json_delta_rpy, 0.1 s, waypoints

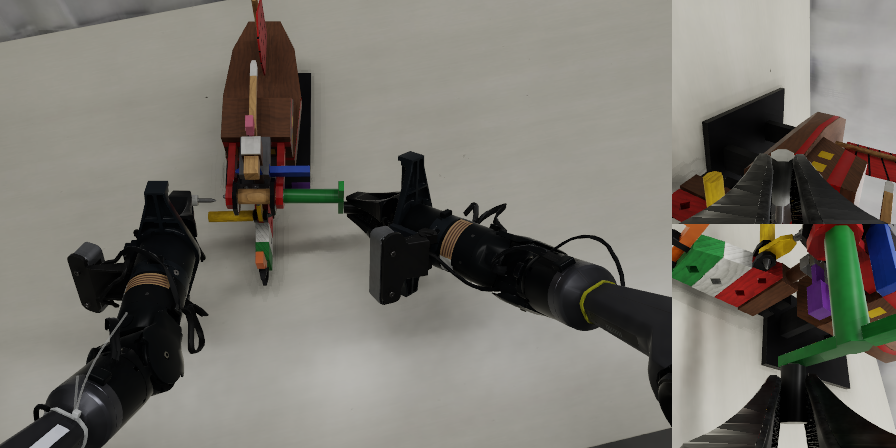R 369 -49 110, 59 64 -49, 69 -9 71, 12. L 387 149 138, 86 -13 -50, 49 -7 87, 11. Camera 76 18 904, 33 -4 -94, -13 -99 0

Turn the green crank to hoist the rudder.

{"right": {"position": {"x": 7.1, "y": -1.0, "z": 0.2}, "rotation": {"roll": -0.2, "pitch": -0.9, "yaw": 0.3}, "grip": 0.01}, "left": {"position": {"x": -0.1, "y": 0.2, "z": -0.2}, "rotation": {"roll": -0.4, "pitch": -0.1, "yaw": 0.2}, "grip": 0.00}}
